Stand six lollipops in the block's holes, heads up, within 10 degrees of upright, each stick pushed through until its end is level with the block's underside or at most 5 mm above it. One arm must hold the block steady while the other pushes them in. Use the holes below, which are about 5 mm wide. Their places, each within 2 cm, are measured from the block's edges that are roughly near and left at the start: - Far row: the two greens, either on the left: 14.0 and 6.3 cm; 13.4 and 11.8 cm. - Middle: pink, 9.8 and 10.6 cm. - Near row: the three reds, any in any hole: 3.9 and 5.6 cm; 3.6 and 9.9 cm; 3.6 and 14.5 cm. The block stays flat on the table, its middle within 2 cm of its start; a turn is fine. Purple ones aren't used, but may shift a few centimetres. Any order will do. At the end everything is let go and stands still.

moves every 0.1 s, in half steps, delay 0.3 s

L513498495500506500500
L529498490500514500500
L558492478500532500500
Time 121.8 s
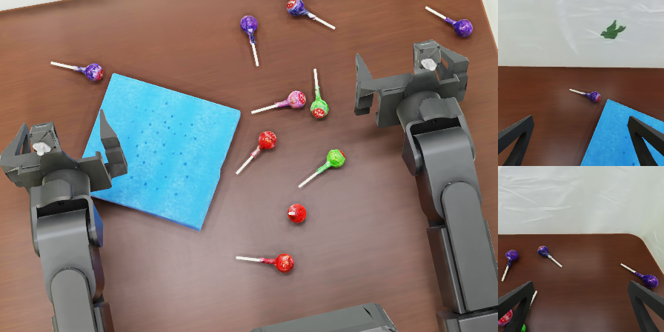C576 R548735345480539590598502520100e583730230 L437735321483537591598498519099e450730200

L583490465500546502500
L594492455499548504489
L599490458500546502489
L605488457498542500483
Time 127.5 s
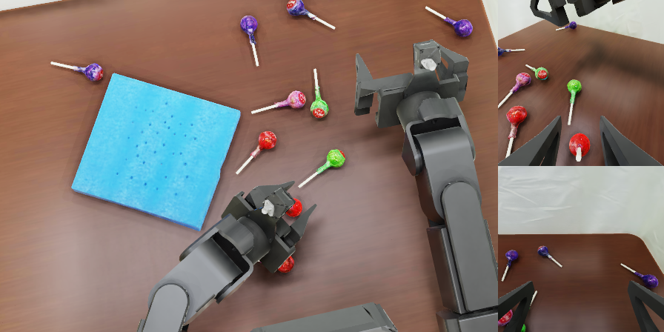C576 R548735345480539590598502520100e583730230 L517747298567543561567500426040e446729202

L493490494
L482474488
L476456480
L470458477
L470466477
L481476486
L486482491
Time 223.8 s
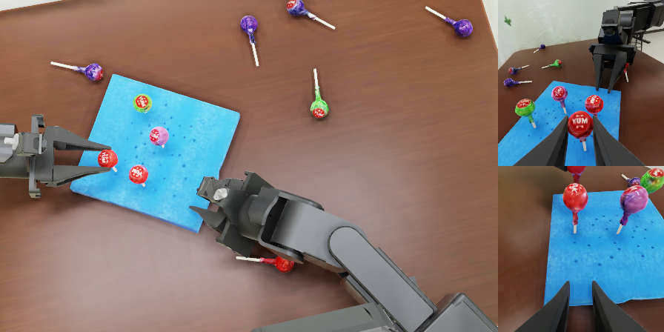C576 R480756298424556532539500592023e580731237 L453740309598522502500509400024e394679253

R502504500
R502504500
R502504500
R502504500
R502504500
R502504500
R502504500
R502504500 L500492500
R502504500 L500482500
R502504500 L498476498
R502504500 L500472498
R502504500 L494478501
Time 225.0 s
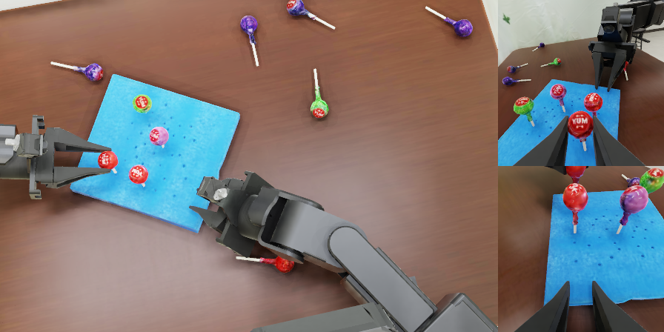C576 R480756298424556532539500592023e580731237 L453741308597524502500507400024e394679253

R502504500 L493484503
R502504500 L497486503
R502504500 L497486503
R502504500 L497486503
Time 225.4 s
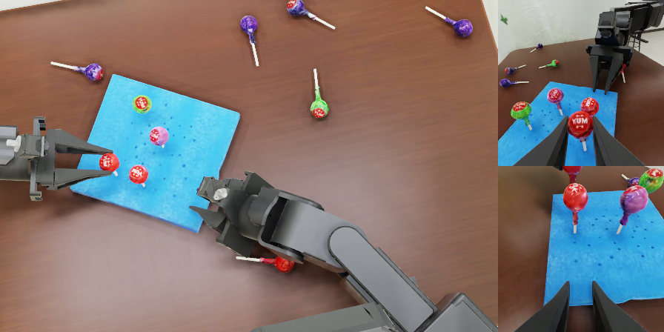C576 R480756298424556532539500592023e580731237 L453739307597523501499508400024e393679252

R502504500 L497486503
R502504500 L495496503
R502504500 L497506503
R502504500 L497514503
R502504500 L498520502
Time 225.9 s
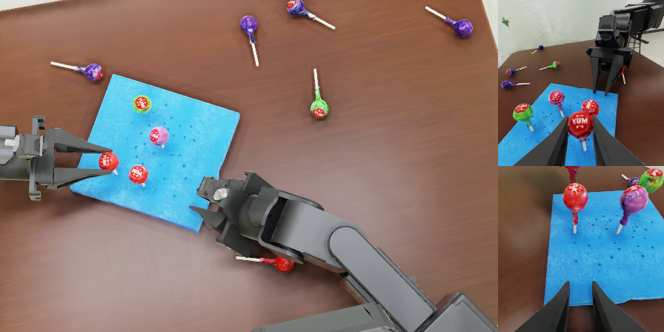C576 R480756298424556532539500592023e580731237 L453738307597522502500508400024e393679252

R502504500 L496522499
R502504500 L502518498
R502504500 L505514497
R502504500 L505514497
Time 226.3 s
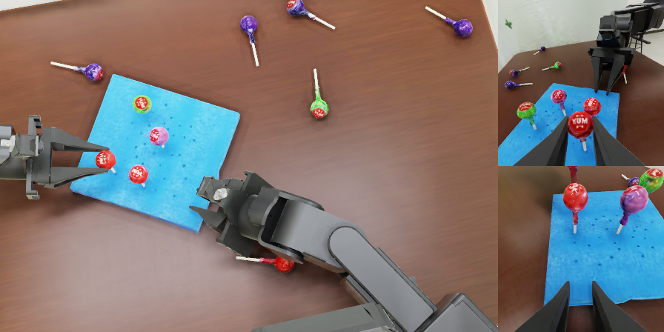C576 R480756298424556532539500592023e580731237 L452738308598522503501509400024e393679252

R502504500 L503514497
R502504500 L503514497
R502504500 L502510498
R502504500 L500506498
R502504500 L500502500
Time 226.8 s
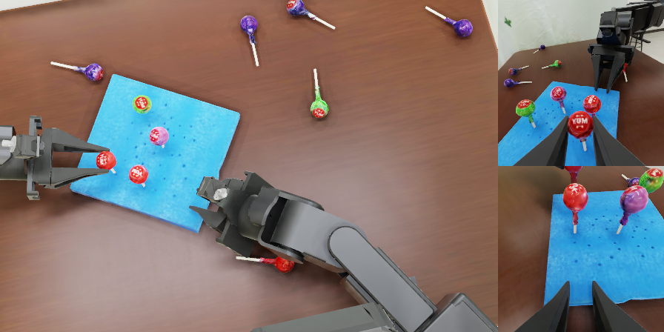C576 R480756298424556532539500592023e580731237 L452740308597522502500509400024e393679252

R502504500
R502504500
R502504500
R502504500
R502504500
R502504500 L500502500
R502504500 L500504500
R502504500 L502508500
R502504500 L502512500
R502504500 L500516498
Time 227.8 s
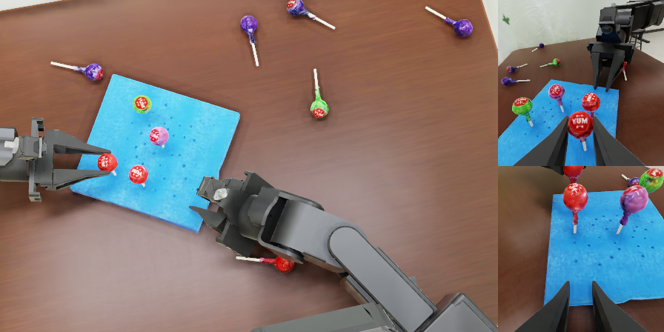C576 R480756298424556532539500592023e580731237 L452740308597523502500508400024e393679252

R502504500 L500520498
R502504500 L500524498
R502504500 L500526498
L501528496
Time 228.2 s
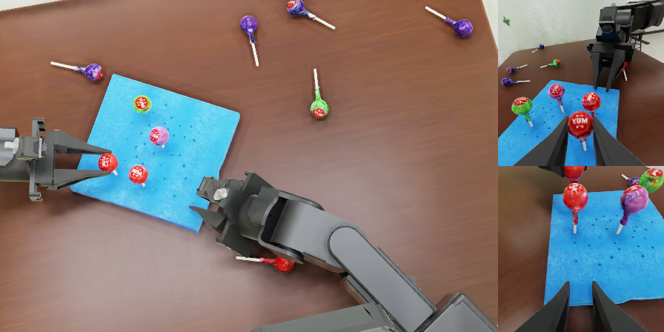C576 R480756298424556532539500592023e580731237 L453741308598521502500509400024e394680253

R502504500 L499518496
R502504498 L498506498
R502504500 L498504498
R502504500 L498504498
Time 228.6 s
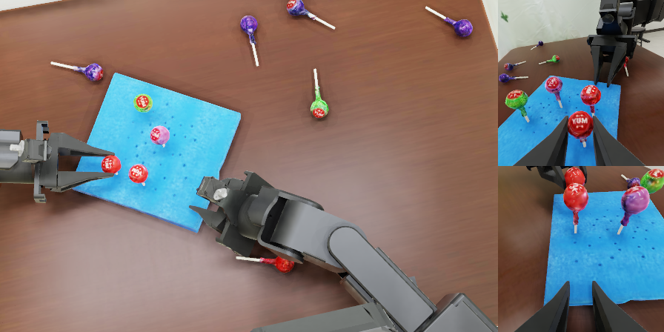C576 R480756298424556533539500592023e580731237 L453745308597522502500509400024e395681254

R502504500
R502504500 L498504498
R502504500
R502504500
R502504500
R502504498
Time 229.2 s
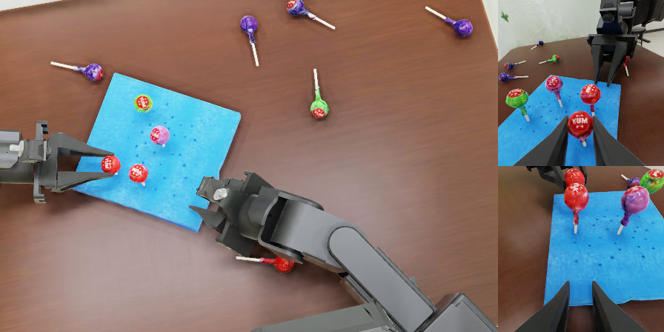C576 R480756298424556533539500592023e580731237 L453745308598522502500509400024e395681254

R502504500
R502504500
R502504500
R502504500
R502504500 L500502498500500500516
R502504500 L500502498500500500516
R502504500 L498502498500500500514
R502504500 L501492506
R502504498 L500488510
R502504500 L500490508
R502504500 L501492506
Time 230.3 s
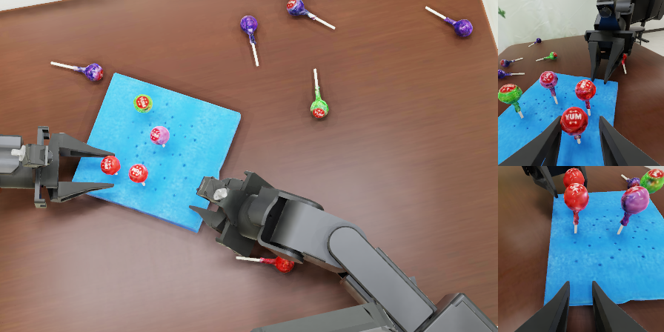C576 R480756298424556533539500592023e580731237 L453746307597523502500507400038e395682254

R500498502 L495478505
R497492505 L489464504
R502478500 L472428525499496506500
R509464498500500500500 L453400549495492513500
R539438480500504492500 L460452579498484526486
R565410465499510485500 L484524593494478538486
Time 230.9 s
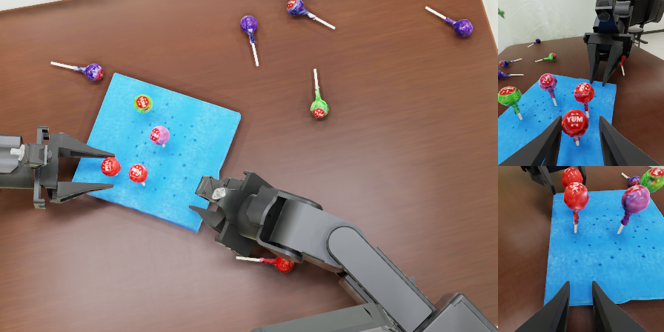C576 R480756298425558532539500592023e580731235 L451743306597525501501503400038e395680254

R581404456503512488509 L506564565489478532493
R578398462508512491509 L517566545494480529500
R585424459506514491514 L506538520496486518500
R588442454506516493510 L500522502496492507500
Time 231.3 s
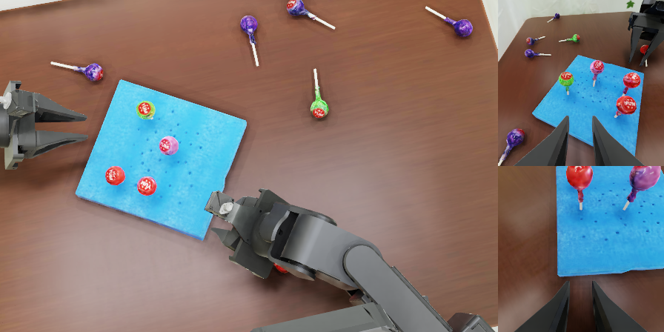C576 R492752287438573528542501591027e584729227 L446743322586549511513500401023e394675257

R576474463501518494505 L500508502499494504500e501514488
R554490477500520500500 Le500512490
R524490503503516503500 L503498497
R504484517507510506500 L501500496
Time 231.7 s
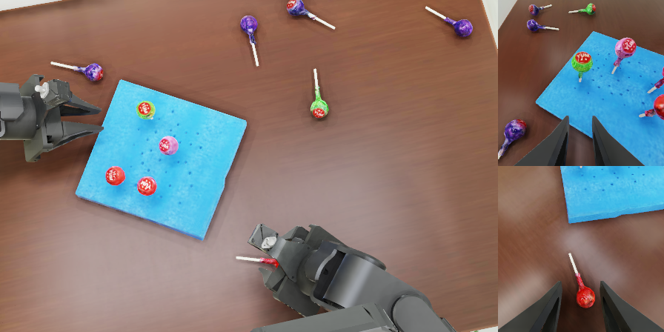C576 R510750273450582529551500586040e593725213 L446748325579559517520501402023e397679258

R495476525509506506500
R496474526509504506500
R492470527509504508500
R495470525509504506500
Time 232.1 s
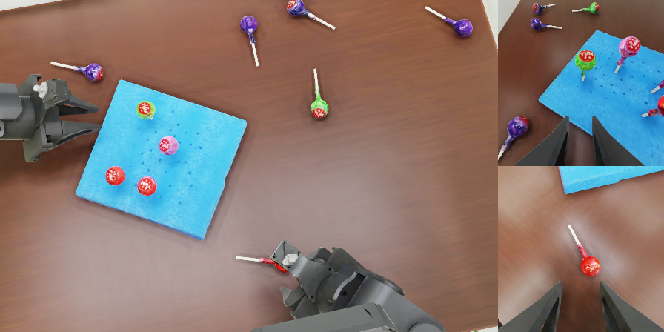C576 R513753271454583530556501583040e596722206 L446748325580558517521501402023e397680258

R495470525510504508500
R493470525509504508500
R496474520507502506500
R494476517507502506500
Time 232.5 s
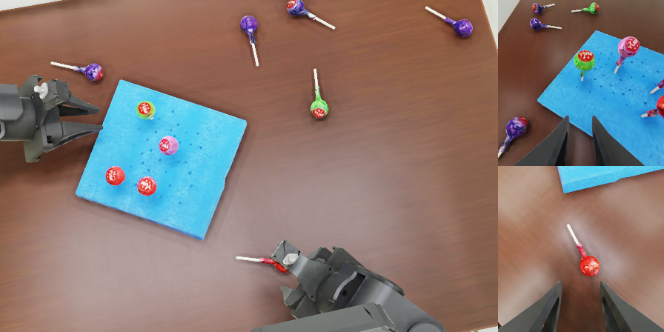C576 R513753271454583531557501582040e596722206 L447748325580558517521501402023e397680257

R498484510
R497490503
R498494502
hold
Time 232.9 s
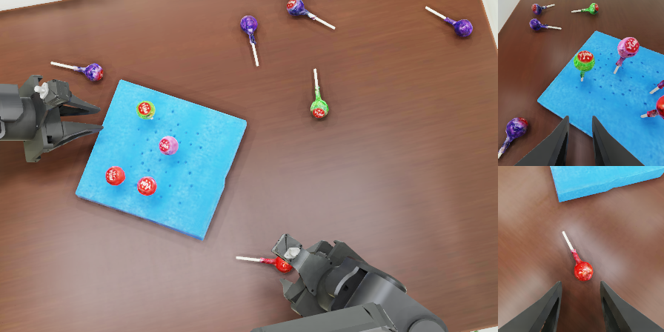C576 R513750273453582533558500582040e595722207 L447748325580558517521501402023e397680257

hold
hold
hold
R497508503 L503504497
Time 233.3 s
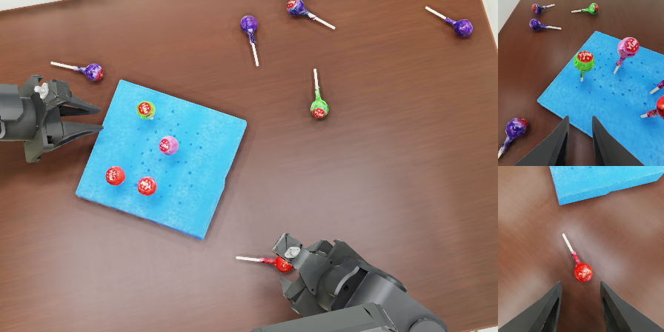C576 R513750273452581534558500582040e595723207 L447748325580558517520501402023e397680257

R494518507 L506508493
R492536510 L509516488
R489556512 L509520486
R492560507495500495500 L509522486
R493554503495500495500 L507524487
R497538497495500495500 L506516493
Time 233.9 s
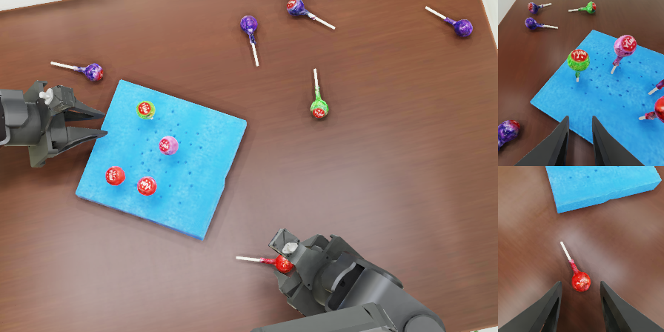C576 R511752276450579536558500581040e594723208 L449751323580557517520500402023e397682256

R497528495497500495500 L503512497
R499518496 L498512500
R500518492 L498516500
R500516492 L501520496
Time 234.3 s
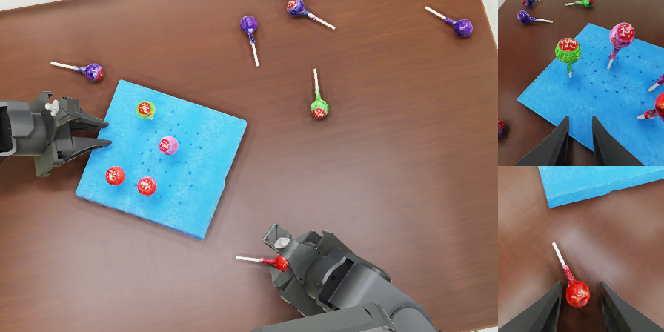C576 R510757278452580536559499581040e592724209 L449754321580558517520501402023e397683255

R500516492 L500522492
R500514492 L500518492
R500516492 L497514495
R501510496497498497460 L496510499
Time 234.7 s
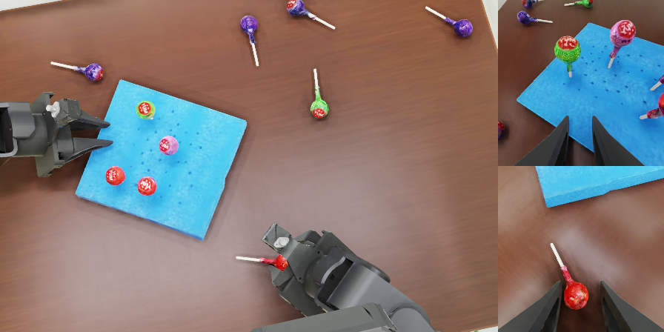C576 R510758278452580536559499581040e592724209 L449755321580557518520502402023e398684255

R499506496498498500460 L496510499
R498502500500500500475 L496510499
R501502496498500500477 L496510499
R499502496498498500477 L496508499
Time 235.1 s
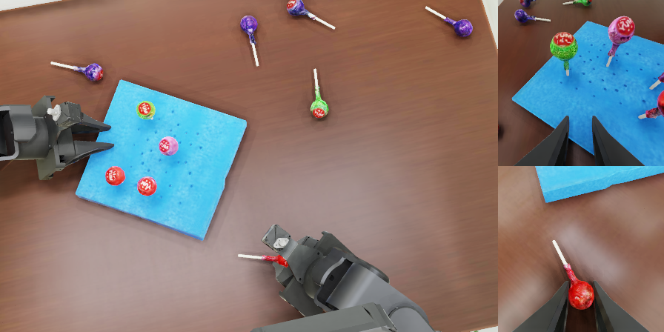C576 R510759278453581535559499581024e592724209 L449755321581557517520502402023e398684255

R498502498500498500477 L498508500
L498506500
L498506500
L498506500
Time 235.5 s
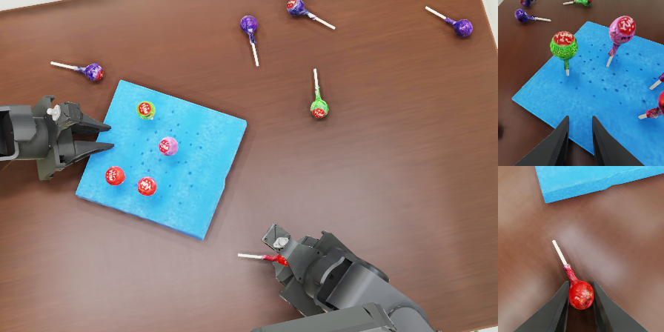C576 R510759278453581535559499581024e592725210 L449756321581557517520501402023e398684255

L498506500
L498506500
L498506500
L498506500
L498506500
L498506500
L498506500
L498506500
L498506500
L498506500
R498484500 L498506500
R498468502 L500504500
R481424510507494504490
R462386523517490508490
R435368545535474510490 L500504500
R422378551546458506490 L500504500
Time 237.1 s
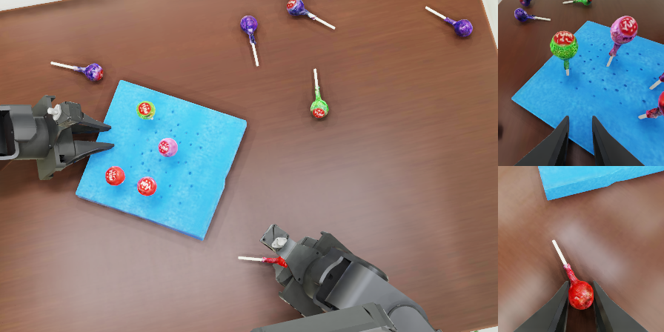C576 R510757276455584531557500582024e590726213 L449756321580557517520501402023e398684255

R427410552555446491490
R433430545560438480490
R445454537561436472490
R451470538562436468490
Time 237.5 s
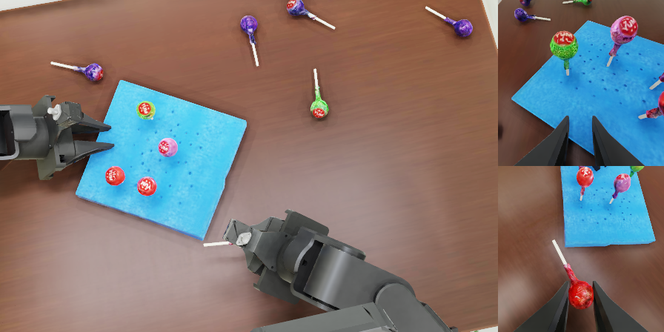C576 R495737284444574537530476592024e586728231 L449756321580557517520501402023e398684255

R457486530559434464490
R460488532561434464490 L500504500
R465492527559434464490
R468496524559436462490
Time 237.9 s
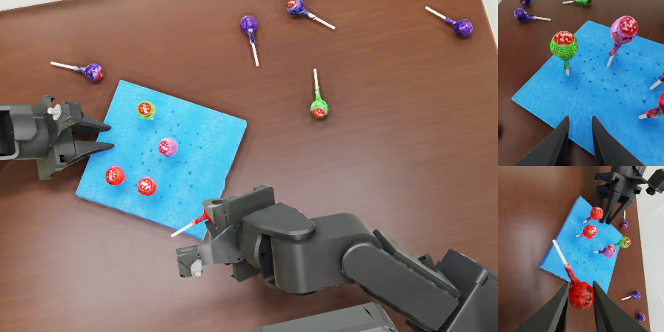C576 R483731291441570540476437574024e582725263 L449756321580557517520501402023e398684255

R473500521561436462490
R476504515563436463490
R487510512561442464490
R491514504556448469490
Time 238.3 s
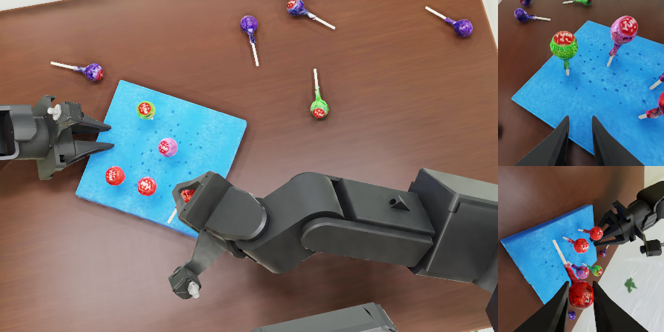C576 R476730296440568541432429519024e575710291 L449756321580557517520501402023e398684255

R497516497541462480490 L500504500
R497518493527474487490 L500504500
R498520491511486494490
R496520489502494498490
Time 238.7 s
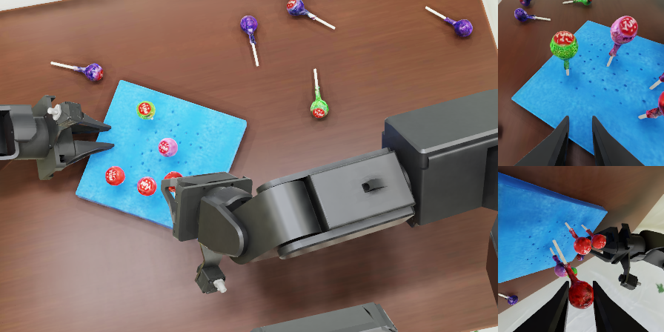C576 R474733299439564547421449467024e568694308 L449756321580557517520501402023e398684255

R493508496
R493506494
R493502492 L500504500
R494500490
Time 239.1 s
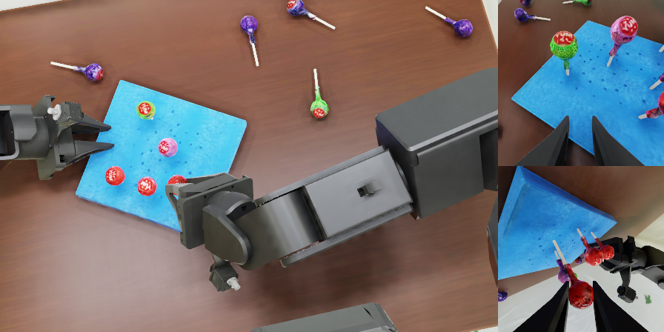C576 R475738299439564547421454461024e566689311 L449756321580557517520501402023e398684255

R494496490 L500504500
R494494490
R494494490 L500504500
R494494490 L500504500
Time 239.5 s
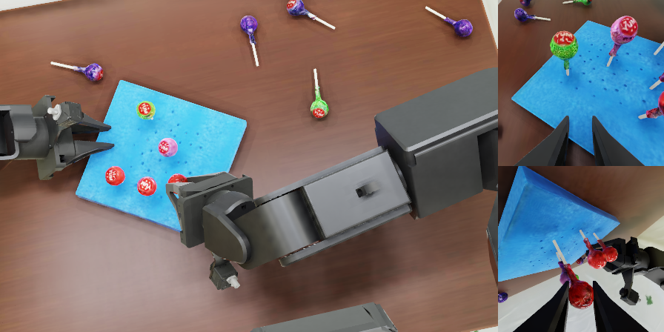C576 R475739299439564547421454461024e566689311 L449756321580557517520501402023e398684255

R494494490
R494496490
R497498493 L500504500
R499498494 L500504500
hold
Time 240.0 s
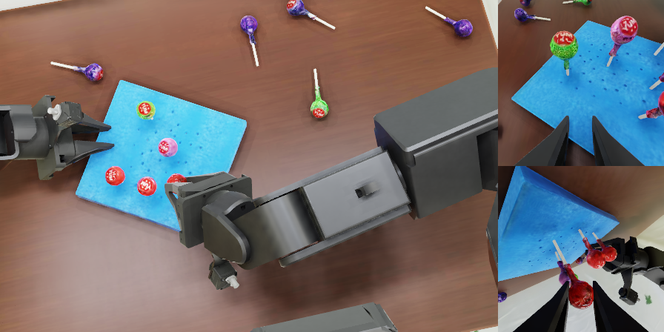C576 R474739299439564547421453460024e566690311 L449756321580557517520501402023e398684255

hold
hold
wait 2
L500504500
hold
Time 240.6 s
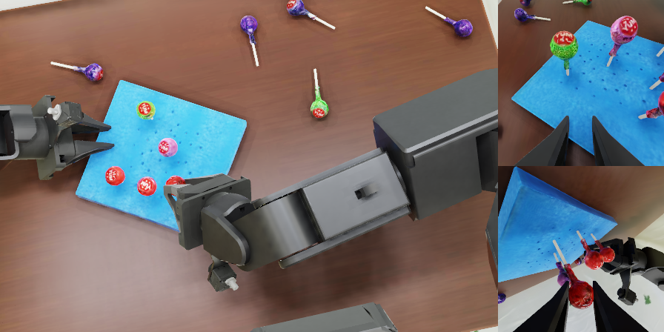C576 R474739298438564547421453460024e565690311 L449756321580557517520501402023e398684255

hold
R498506498 L500504500
R499512496 L498504500
R499516496
R499520496 L500504500
R498522498 L500504500
R501518504
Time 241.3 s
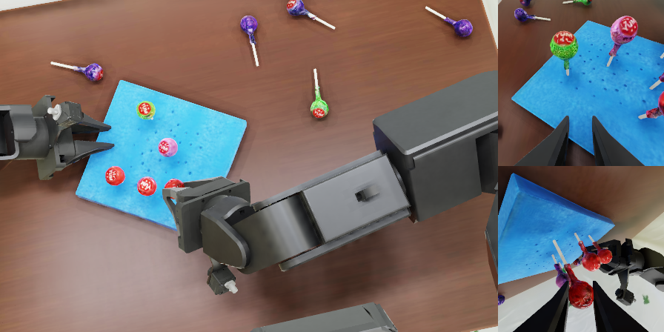C576 R473739297437563546422452460024e565691310 L449756321580557517520501402023e398684255

R504514509 L500504500
R504510511
R504510511
R504510511 L500504500
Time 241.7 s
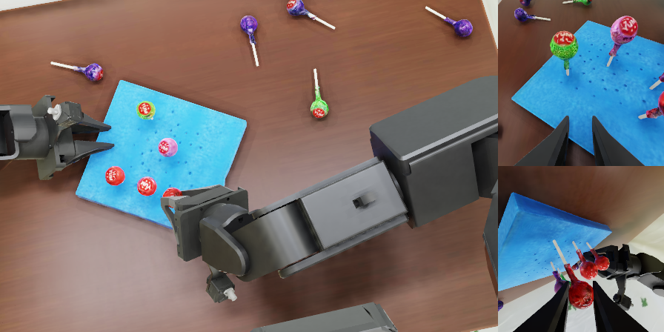C576 R473741295437563545423451460024e565692310 L449756321580557517520501402023e398684255

R503508507
R501504504
hold
hold
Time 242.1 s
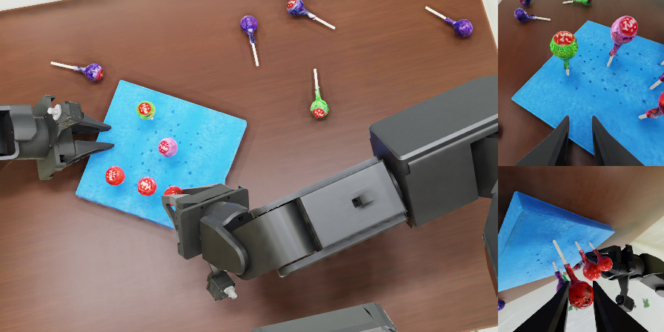C576 R473742296438564546422452460024e565692310 L449756321580557517520501402023e398684255

hold
L500504500
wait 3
R500502500
R498504500
R500508500
R500512500
R500516498
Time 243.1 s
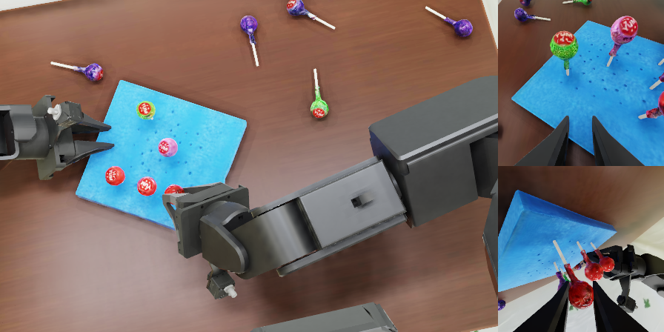C576 R473742296438564546421453460024e564692310 L449756321580557517520501402023e398684256

R502522500 L500504498
R504526501 L503504497
R506530499 L503504497
R509530498 L503504497
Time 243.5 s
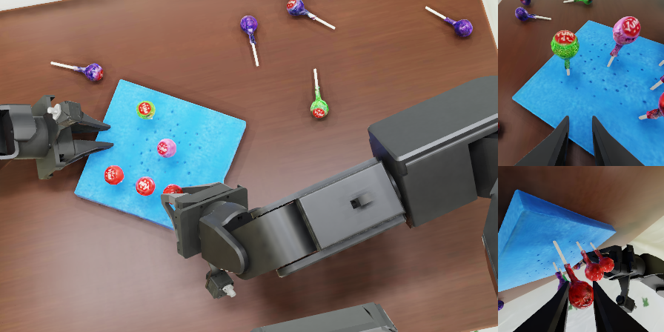C576 R472742297437562547423452459024e564692310 L449756321580557517520501402023e398684256

R509532496497500493490 L503502497
R511532494495500493490 L503502497
R508520493 L503504497
R505508495 L501504496
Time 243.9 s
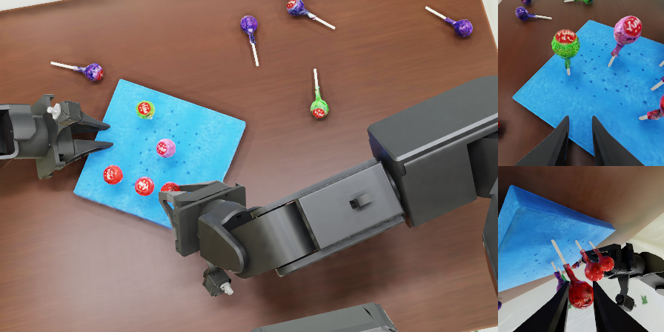C576 R472744297436562547423452459024e564692310 L449756321580557517520501402023e398684256

R505508495 L501504496
R505508495 L501504496
R505508495 L501504496
R505506495 L501504496
R505506497 L501504496
R503504497 L501504496
R501504494 L501504496
R501502494 L501504496
R501502496 L501504496
L499504496
L499504496
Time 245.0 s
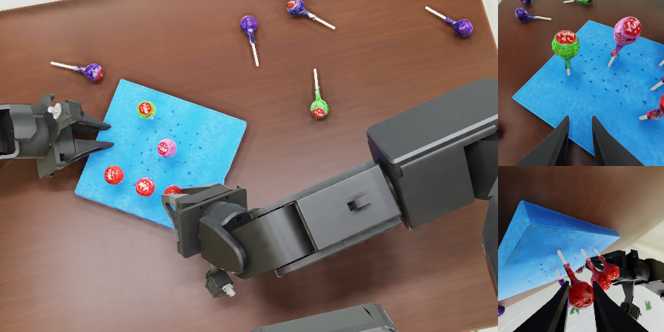C576 R473746297438563546422452459024e564693309 L449756321580557517520501402023e398684256

L501504496
L499504496
L499504496
L501504496
L501504496
R500502498500500500516 L501504496
R500502498500500500516 L499504496
R502500498500500500514 L499504496
R497486516505502503500 L499504496
R494484519505502503500 L501504496
R492486517 L501504496
R496490511 L499504496
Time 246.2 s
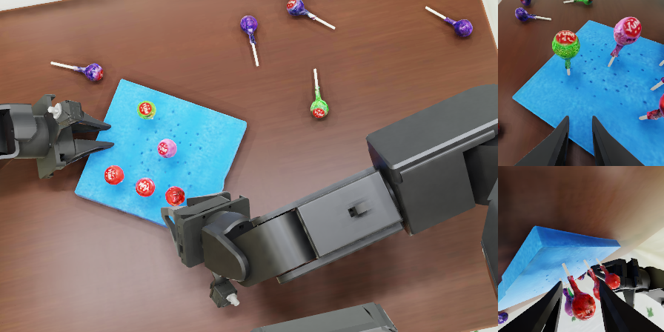C576 R474749294438565544422453460039e564694308 L449756321580557517520501402023e398684256

R510486502500502500500 L501504496
R521478498498502498500 L499504496
R543468509485504483500 L499504496
R565462528476506468500 L501504496
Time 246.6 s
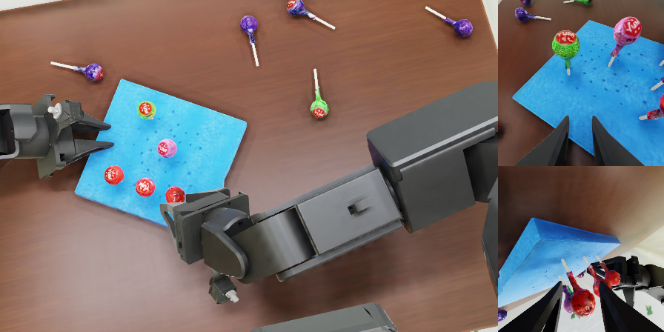C576 R474748295439565546421454460039e565692309 L449756321580557517520501402023e398684256

R560454562480506469500 L499504496
R558464572481506467500 L501504496
R559480578481506463500 L499504496
R559490584482506461500 L499504496
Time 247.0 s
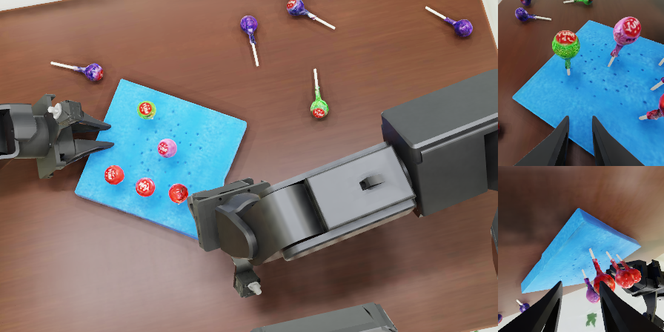C576 R486744299457583535411467468039e568685313 L449756321580557517520501402023e398684256

R566496592483506455500e470360545 L501504496
R573504587482504451500e452354535 L501504496
R578504593492508463500 L501504496
R575504580494512478500 L499504496
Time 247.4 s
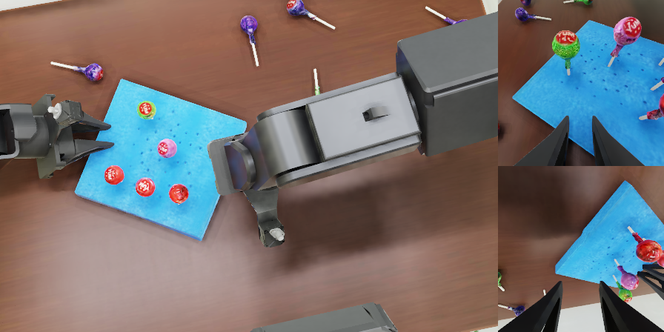C576 R498740310482597517405487473039e568665321 L449756321580557517520501402023e398684256

R589520560486524489500 L499504496
R607524572487536495500 L501504496
R588534564482530498500 L501504496
R568546547478516495500 L501504496
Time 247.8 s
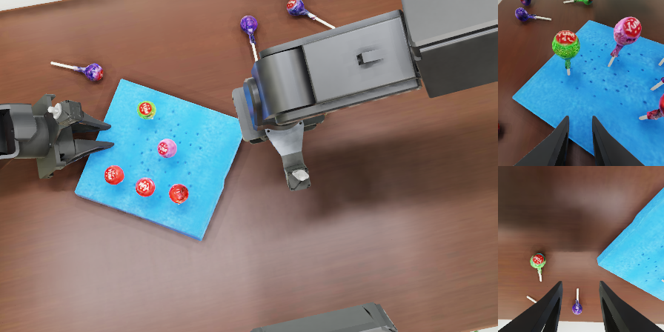C576 R512741323500600507402501479039e568648325 L449756321580557517520501402023e398684256

R533540528487506495500 L499504496
R517526518495504495500 L499504496
R501514506e498518500 L499504496
R499508504e500516498 L499504496
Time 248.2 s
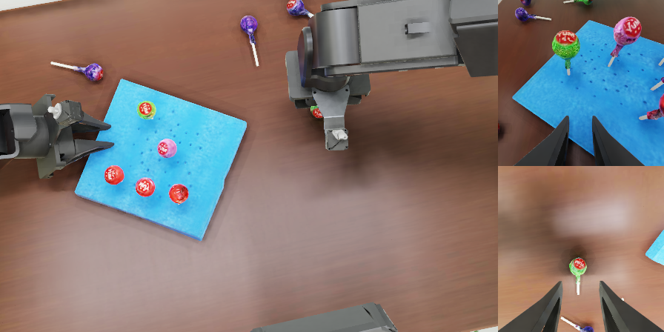C576 R526748332501600492400500494039e576647324 L449756321580557517520501402023e398684256

R497508495 L501504496
R498506498 L501504496
R498504500 L501504496
R498504500 L499504496
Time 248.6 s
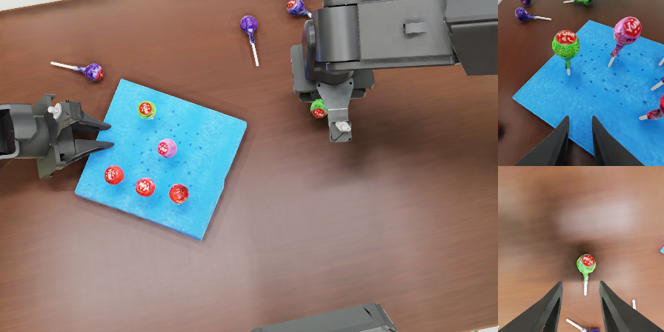C576 R526749333502600491400502493039e575648324 L449756321580557517520501402023e398684256

L499504496
L499504496
L501504496
L501504496
L499504496
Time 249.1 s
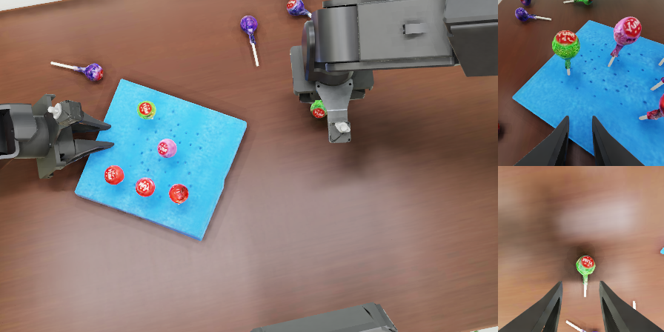C576 R526749333502600491400501493039e575649324 L449756321580557517520501402023e398684256

L499504496
L499504496
R498510500 L501504496
R497518497 L501504496
R495534495 L501504496
R489544496 L501504496
R491542496 L499504496
R497536497e495536495 L499504496
